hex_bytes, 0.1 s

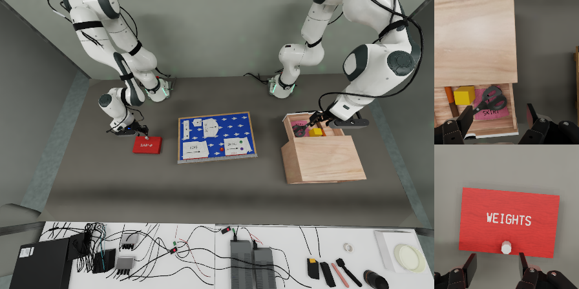R -567 924 410, 2 100 -9, -100 1 -5, 58. L 469 659 329, 0 100 0, -100 0 1, 72. Camera 1054, -4 94 33, 100 4 0

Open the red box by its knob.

7F480286280080080057C800800800800800800302
